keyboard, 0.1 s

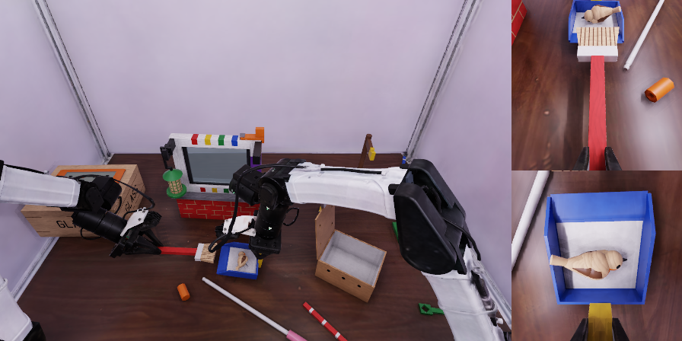R 2 598 417, -18 98 3, 6 -2 100, 20. L -255 608 436, 78 62 -7, -8 -1 -100, 13. Camera 663, -1 64 77, 100 1 0

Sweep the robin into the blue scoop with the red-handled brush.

R> x20 L> x13
